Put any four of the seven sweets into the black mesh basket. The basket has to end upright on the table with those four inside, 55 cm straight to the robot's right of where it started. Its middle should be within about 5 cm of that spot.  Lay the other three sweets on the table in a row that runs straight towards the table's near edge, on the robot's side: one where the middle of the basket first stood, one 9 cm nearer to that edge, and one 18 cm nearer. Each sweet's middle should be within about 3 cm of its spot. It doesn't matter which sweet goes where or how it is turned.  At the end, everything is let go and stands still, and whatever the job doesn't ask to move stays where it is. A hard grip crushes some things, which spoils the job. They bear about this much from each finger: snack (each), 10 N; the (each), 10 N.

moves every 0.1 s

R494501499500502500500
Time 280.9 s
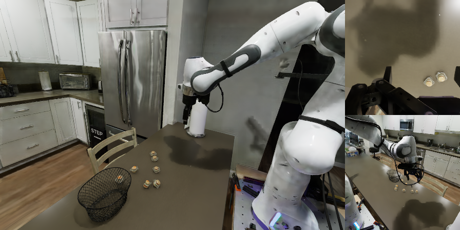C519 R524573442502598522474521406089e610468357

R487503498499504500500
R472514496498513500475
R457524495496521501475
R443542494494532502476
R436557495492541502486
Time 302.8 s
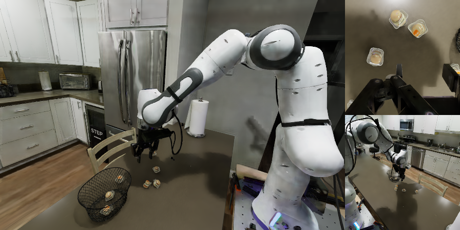C519 R474613398498600494421495439061e569481369

R551539551508523496500
R537532537506515498500
R524525525504509498500
R513516513503505499500
R506508506502503499500
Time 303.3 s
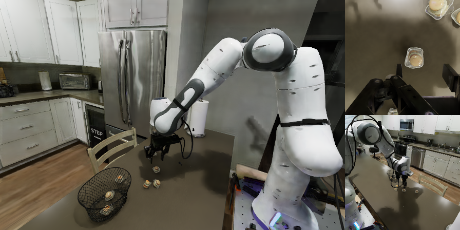C519 R486623410499600498413499451061e568482372

R503503504502502499500
R502501503
R502501503
R502501503
R502501502
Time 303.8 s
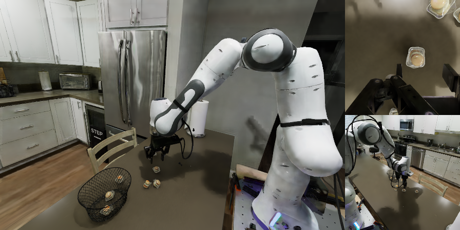C519 R486623410500600500412500452061e568482372

R502501502
R501501500
hold
hold
hold
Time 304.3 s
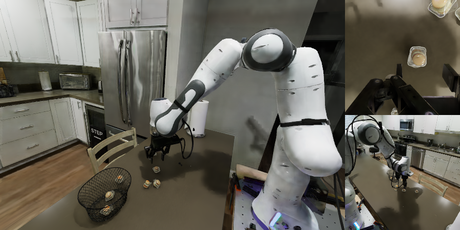C519 R486623411500600500412500453061e568482373

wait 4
R500505500500501500500
R500511500500502500500
R500524499500504500500
R500536499500505500500
R500537499500504500500
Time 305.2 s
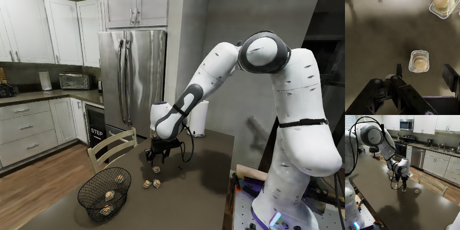C519 R487629410500600500410500456061e566484374

R499534499
R498525500
R496518500
R495509501
R494503501
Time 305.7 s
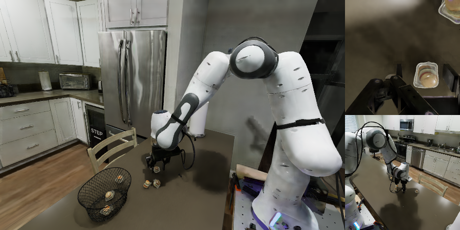C519 R488638410501600500410501457061e561489376

R493500502
R493499502
R494499501
R497501500
R499502499499501499468
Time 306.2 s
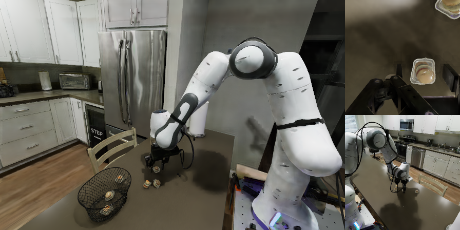C519 R486638411500600500410500457060e560489376

R500502499499501499468
R501501499499501499470
R501500499500500499480
R502499499500500499489
R502498500
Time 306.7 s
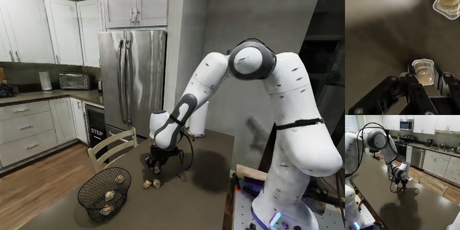C519 R486639410500600500410500457029e560490376

R501490499
R500481498
R491461487
R483442475
R470429458
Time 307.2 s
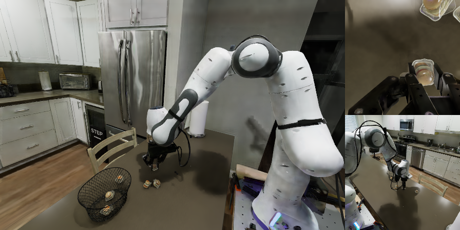C519 R482631407501600500409501458029e562487373

R461424445
R455430435
R452438432
R449451431
R446460433
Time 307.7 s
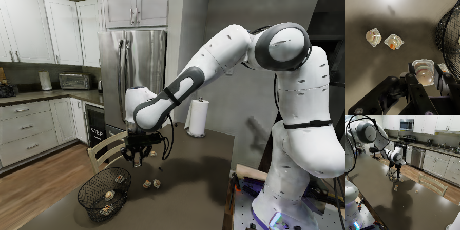C519 R464606380500600498409499458029e566482363

R446473437
R445484441
R454498458
R463507472
R476510491
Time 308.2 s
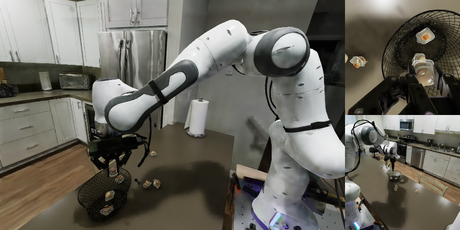C519 R449600357500600498409499458029e560486357

R486508502
R492504507
R496500508
R497498508
R498498507
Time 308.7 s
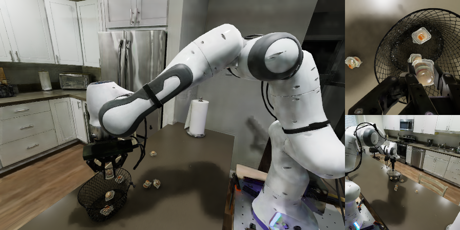C519 R446602357501600499409500458029e557488357

R499499506
R499500504
hold
hold
hold
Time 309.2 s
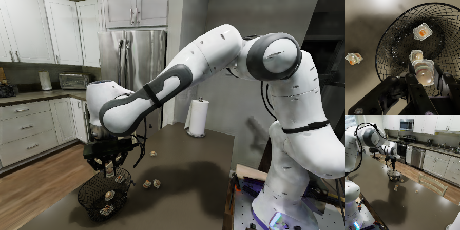C519 R446601359501600500409501458029e556489357

hold
hold
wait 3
R501507500
R501515500501500498500
R502536500502500493500
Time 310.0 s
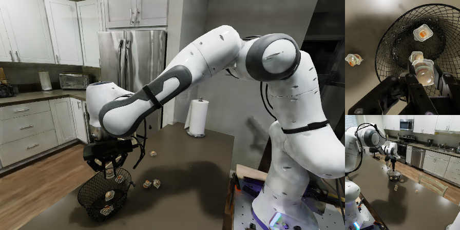C519 R446603359502600500409502458029e555490357

R502555500504500488500
R502572500505500486500
R501583500506500485500
R500575501505499490500
R499562502503499494500
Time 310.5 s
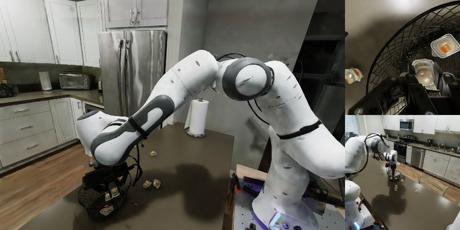C519 R451629359519598505411519458029e544503357

R498541503502499498500
R496524503
R493510503502499503500
R493502502502499503500
R493500501502499503500
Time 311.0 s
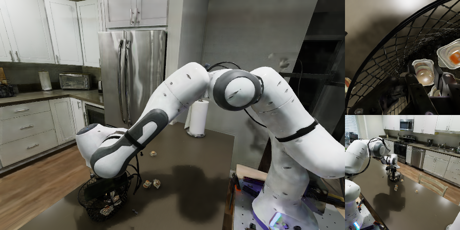C519 R451637359521598505412522458029e540510357

R494500501502499503500
R495500501502499503513
R495501501502499503513
R497501500502499502511
hold
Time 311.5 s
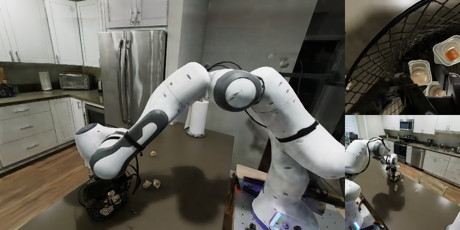C519 R450637360519598507412520458042e540510356

R500494499
R500487500
R502465502
R503444503
R512421509
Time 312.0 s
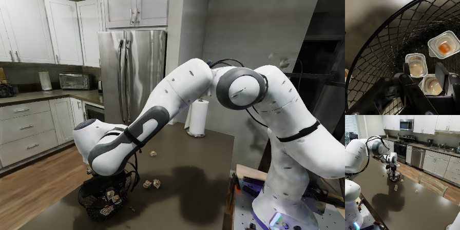C519 R447630360517598508411519458042e542506356

R522406513499499499500
R537411521497487500517
R550423527495475502517
R562452532494466502515
R567475534494462504506
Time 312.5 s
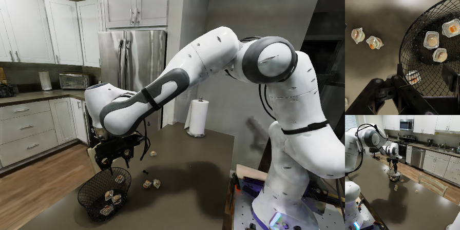C519 R454603369511599509421514441059e556489358

R567510533492455505500
R568534532491449506500
R561552527491451505500
R553559521491456505500
R539548511492470503500
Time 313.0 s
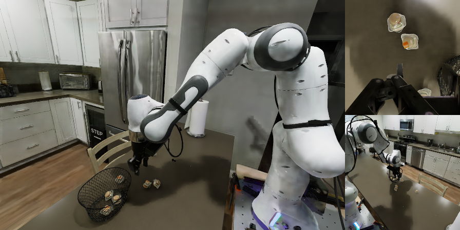C519 R473617383502600504463504407059e566482364

R526534504494482502500
R513517498496490502500
R505506494497494502500
R502500494497496501500
R502499495497497501500
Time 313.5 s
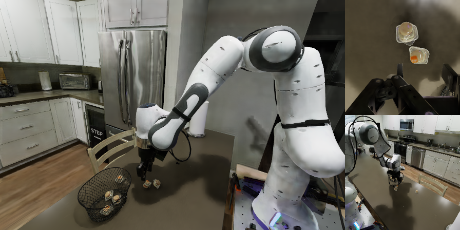C519 R477624384501600502473502404059e565483366

R502499496497498501500
R502499497497498501500
R503499498
R503499499
R503498499
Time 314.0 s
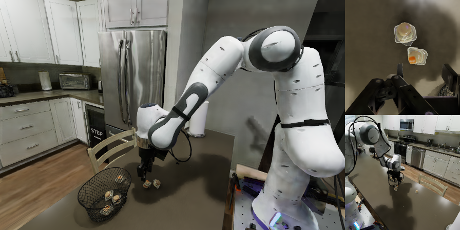C519 R477624384500600500474500403059e566483367

R502498499
R501497499
R501497499
R501498500
hold
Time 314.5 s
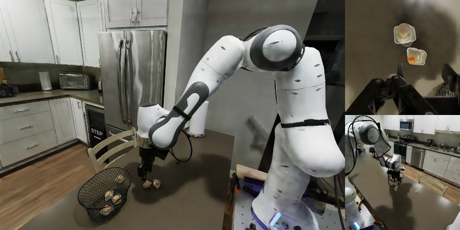C519 R477623383500600499474499403059e566482367

hold
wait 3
R500506501
R500512501501502500500
R500525502501503500500
R499538502501505500500
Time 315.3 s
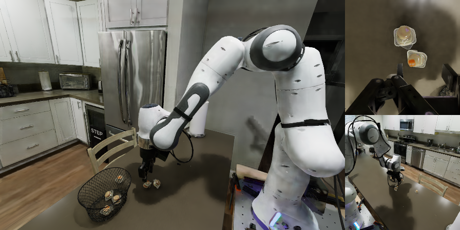C519 R478625383500600499474499403059e566483367

R498542503501505499500
R497541502501504499500
R495533502501503499500
R493526502
R491516502
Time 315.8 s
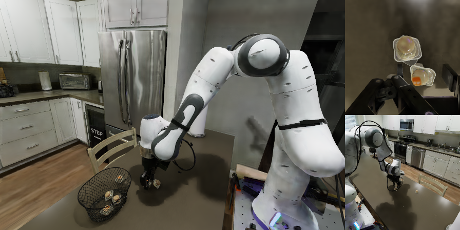C519 R480636383500600498472498404059e560487369

R490510503
R489507503
R490506503
R491506503
R492507502
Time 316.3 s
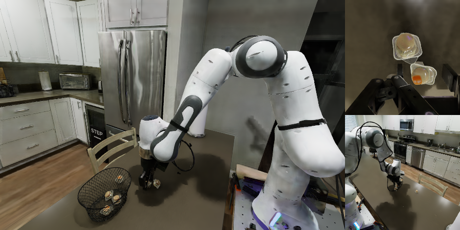C519 R479637383500600499470499404059e559488369

R495506502502501500468
R497504501501500500468
R499502501501500500470
R500499501500500500480
R501498501500500500489
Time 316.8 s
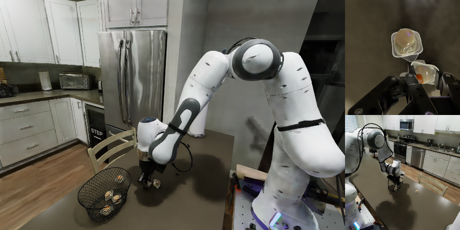C519 R478639384500600500470500405028e557490369

R501498500
R501490499
R501481499
R500456498
R500433496
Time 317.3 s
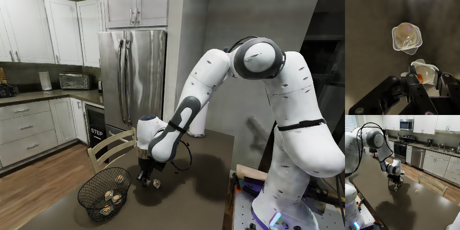C519 R476635385499600501470501405027e559488368

R494412488
R489399480
R477409468
R468424460
R453454448497500498500
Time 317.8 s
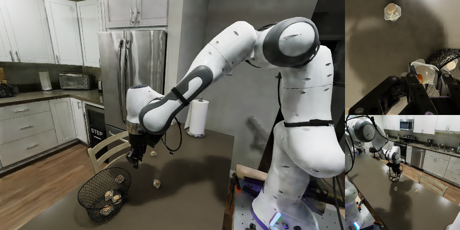C519 R466603378498600503470502404027e569480363

R439479441497500497500
R433499440497500497500
R429512444497500496500
R442515459498500496500
R454513472498501496500
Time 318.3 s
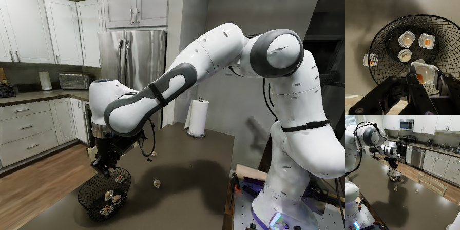C519 R444600357497600501471500404027e558488359

R472508486499501497500
R485502495499500497500
R495498498499500497500
R500496499499500497500
R502496498499500497500
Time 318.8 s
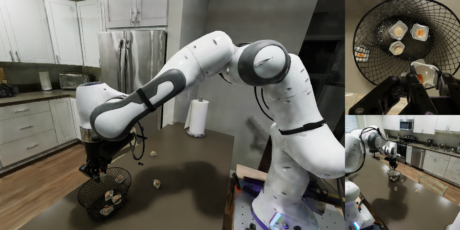C519 R439602355498600501470500405027e552493359

R503497498
R502498498
R501499498
R501500498
hold
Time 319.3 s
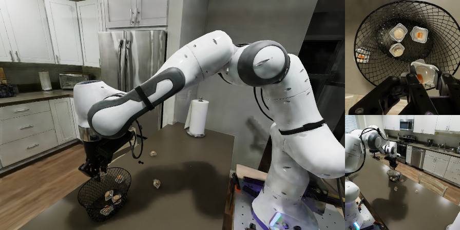C519 R439602355500600501470501405027e552493359

hold
hold
hold
hold
hold
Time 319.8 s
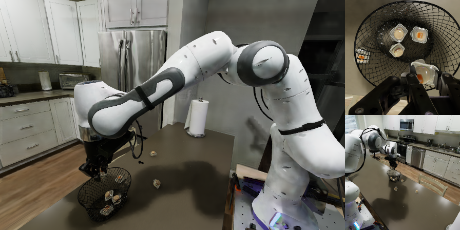C519 R439602355501600500470500405027e551494359

hold
R500507499499499502500
R500514500498500503500
R498536500494500509500
R497556500491499515500
R497575498489499517500
R498584498489498518500
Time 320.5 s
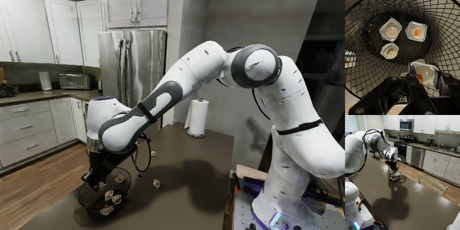C519 R437617354489599492469489405027e549497362

R498573497492498513500
R496559496496498508500
R495538495498498505500
R493522495500498504500
R492509497500498504500
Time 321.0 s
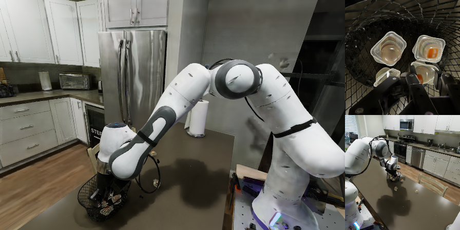C519 R437637353483598486470481406027e543505366

R492502499501498504500
R493499500501498504500
R494499500501498504500
R495500500501498503513
R496501500501498503513
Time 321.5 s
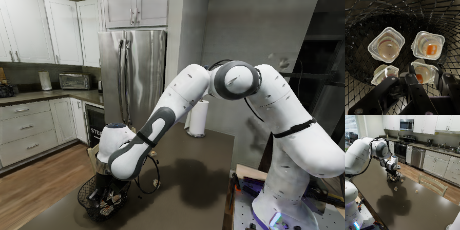C519 R436637353481597486471481406034e543506366

R498502500501499502511
R499502500
R501495501
R503487502
R505466499
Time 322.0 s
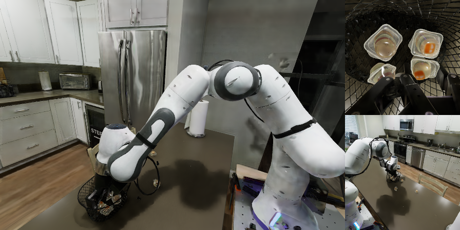C519 R434637352479597486472481406040e543505365

R507446496
R511428486503498497500
R519419476505496494500
R525422467517489486511
R527430463529483479511
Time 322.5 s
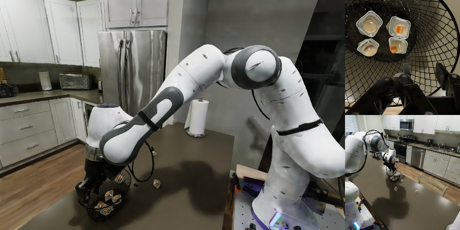C519 R435614344485598492481489402046e549496359

R524452465533483480509
R516471467532485484500
R510494481524492490500
R506510495517497493500
R501512508510501496500
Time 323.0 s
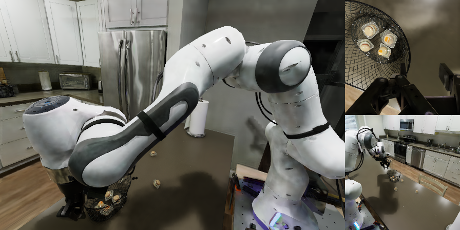C519 R441606328498598518502518402051e551495345

R498508516507503497500
R498501518505504499500
R499496515505504499500
R500494513505504499500
R501494511505504499500
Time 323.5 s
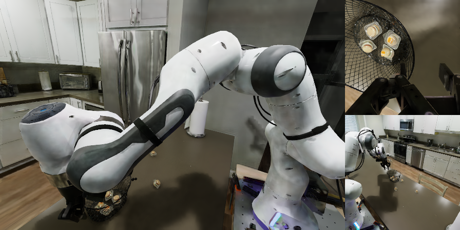C519 R441607330499598521501521402051e549497345

R501496509504503499500
R501499506502502500500
R501501503
hold
hold
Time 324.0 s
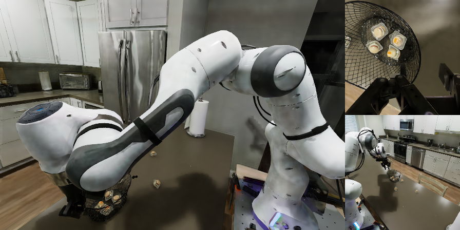C519 R441607332500597524499524403051e549497345

hold
hold
hold
hold
hold
hold
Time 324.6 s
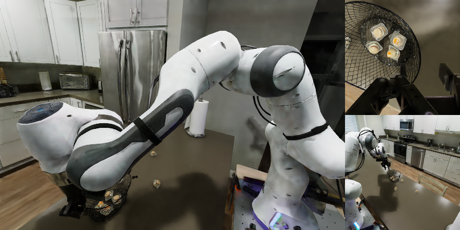C519 R441607332500597524499524403051e549497345

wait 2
R500507502
R500514503
R500526506
R500535507
R499535507
